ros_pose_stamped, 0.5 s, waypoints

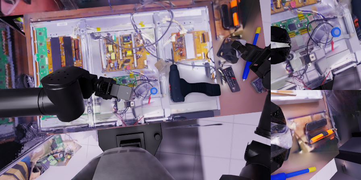R 475 -649 67, 64 -21 -74, -32 -95 0, 59. L 287 3 91, -14 -28 -95, -93 36 3, 8. Camera 273 -61 760, 2 -2 -100, -11 -99 2
right_pose: {position: {x: 0.4749, y: -0.6488, z: 0.0673}, orientation: {x: 0.920, y: -0.151, z: 0.357, w: 0.058}}
right_gripper: {position: 0.0593}
left_pose: {position: {x: 0.2869, y: 0.0032, z: 0.0906}, orientation: {x: 0.562, y: -0.811, z: 0.079, w: 0.140}}
left_gripper: {position: 0.0078}

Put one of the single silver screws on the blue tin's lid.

right_pose: {position: {x: 0.4762, y: -0.6684, z: 0.0057}, orientation: {x: 0.919, y: -0.161, z: 0.354, w: 0.063}}
right_gripper: {position: 0.0180}
left_pose: {position: {x: 0.2927, y: -0.1313, z: 0.0717}, orientation: {x: 0.416, y: -0.888, z: 0.111, w: 0.162}}
left_gripper: {position: 0.0000}
